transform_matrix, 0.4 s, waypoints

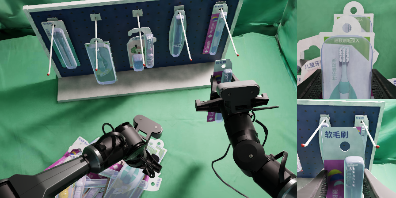R 386 -162 294, 97 10 -21, 10 -99 1, 40. L 255 46 98, 18 -9 -98, -51 -86 -1, 59. Camera -8 4 908, 49 2 -87, 0 -100 -2
right matrix: 0.211 0.104 0.972 0.386 0.034 -0.994 0.099 -0.162 0.977 0.012 -0.214 0.294; gripper: 0.040
left matrix: 0.839 -0.514 0.177 0.255 -0.505 -0.858 -0.093 0.046 0.200 -0.012 -0.980 0.098; gripper: 0.059

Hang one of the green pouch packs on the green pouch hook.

right matrix: 0.205 0.108 0.973 0.408 0.031 -0.994 0.104 -0.212 0.978 0.009 -0.207 0.284; gripper: 0.029
left matrix: 0.813 -0.526 0.251 0.266 -0.428 -0.831 -0.357 0.051 0.396 0.182 -0.900 0.163; gripper: 0.043
